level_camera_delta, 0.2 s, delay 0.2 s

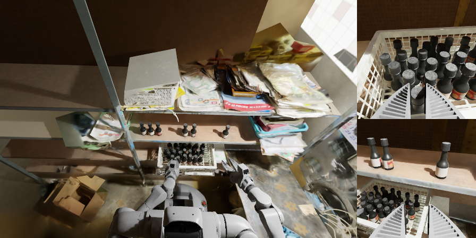R 338 1021 463, -25 47 84, 96 0 28, 43. L 0 1266 570, 10 58 81, 99 0 -13, 25. Camera 1075, 2 79 62, 100 -3 0

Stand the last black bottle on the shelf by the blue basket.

R500500500500500500502 L500425497500516499490
